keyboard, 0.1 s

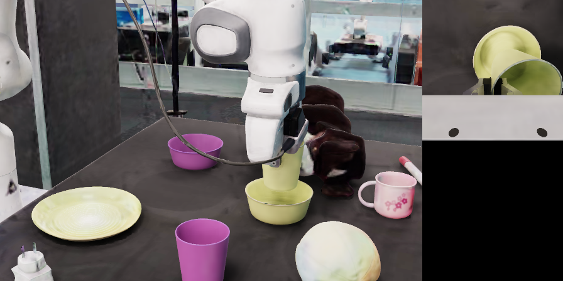R 108 359 906, 4 99 11, 36 -11 93, 2. Camera 482, 0 34 94, 100 0 0

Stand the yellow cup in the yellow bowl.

> f4 x2
